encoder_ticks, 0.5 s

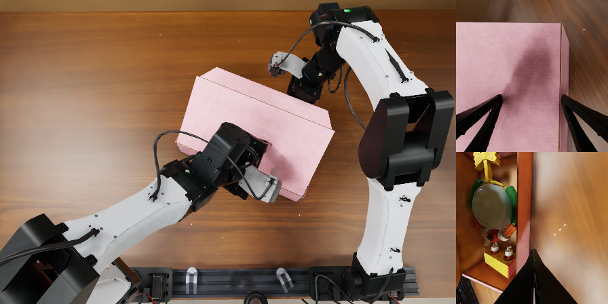R joints 7 134 115 -76 -22 -60, 420 -126 89, -15 37 -92, 89 -35 -28, 0. L joints -41 88 42 -1 13 75, 258 -43 108, 33 -63 -70, -72 31 -62, 89. Camera 65 30 788, 30 0 -95, -1 -100 0
2132,3571,3358,1182,1800,1367,0,1578,3052,2530,2042,2199,2899,89

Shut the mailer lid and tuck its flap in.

2154,3556,3325,1168,1741,1387,0,1591,3082,2520,2057,2193,2906,89
